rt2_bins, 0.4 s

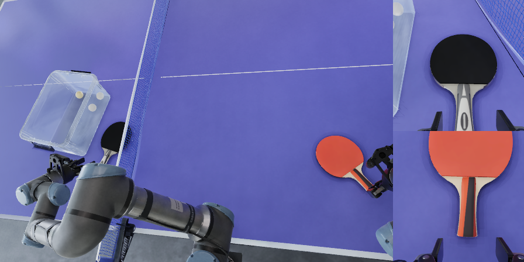R 336 -222 105, 15 17 -97, 67 -74 -2, 61. L 374 908 110, 67 -18 -72, -24 -97 2, 61. Camera -5 19 1263, 40 31 -86, 13 -95 -28

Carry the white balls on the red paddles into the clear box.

1 128 128 128 128 128 128 79 128 128 128 128 128 128 79
